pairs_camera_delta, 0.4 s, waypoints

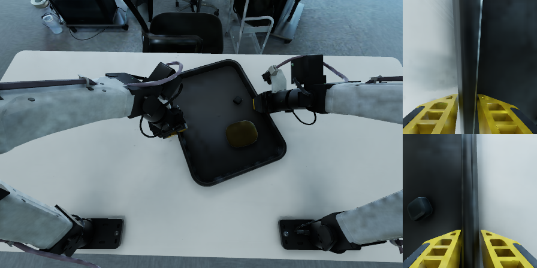R 200 -109 605, -39 -10 92, 91 -21 36, 19. L -77 -13 566, 27 30 92, 90 -41 -13, 18. Camera 548, 0 -39 -92

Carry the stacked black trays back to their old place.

R: position x=-2 y=+8 z=+4 rotation rx=-1.4 ry=-1.5 rz=-0.1 grip=-19 | L: position x=-2 y=+8 z=+3 rotation rx=-1.2 ry=-0.9 rz=-0.3 grip=-18
